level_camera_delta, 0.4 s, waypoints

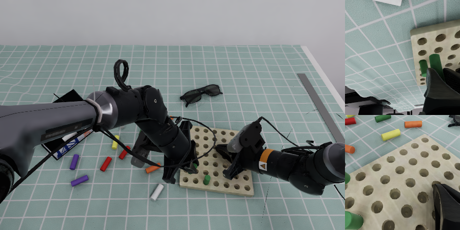R 140 529 309, -61 55 57, 69 1 73, 0. L 53 482 236, 48 87 -10, 30 -5 95, 12. Camera 554, 1 78 63, 100 -2 0

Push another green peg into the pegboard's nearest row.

R502504498496500497500 L508510490500502499488
